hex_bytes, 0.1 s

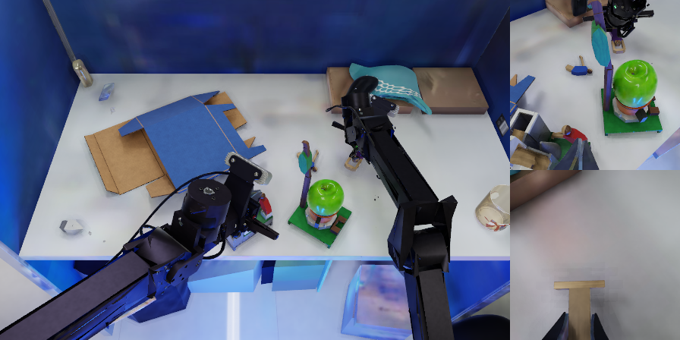R 292 806 656, 37 74 56, 83 0 -55, 13. L 5 631 381, 53 47 71, 81 -1 -59, 0. Camera 854, 0 82 57, 100 0 0

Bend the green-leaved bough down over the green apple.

7C18237B380D7758B6FFF800800800800800800FFF
